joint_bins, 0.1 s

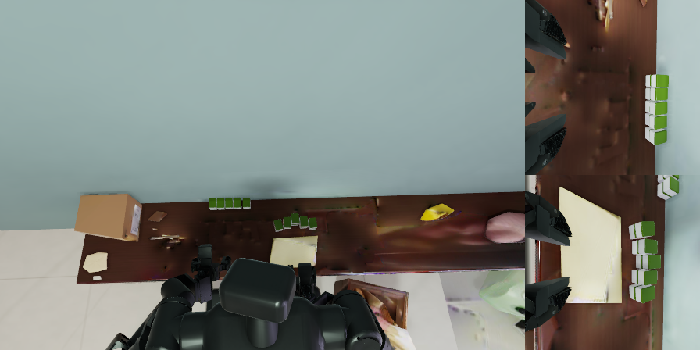R joints 43 -31 26 -130 -33 24 -44, 193 -163 32, 62 -2 -78, -2 -100 1, 51. L joints 34 43 -14 -138 64 39 52, 245 200 73, 52 -1 -85, -1 -100 0, 82. Camera 72 -7 1395, 38 -1 -93, -5 -100 -1

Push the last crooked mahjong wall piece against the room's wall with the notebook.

130 129 131 135 135 116 131 157 128 128 128 128 128 128 128 255
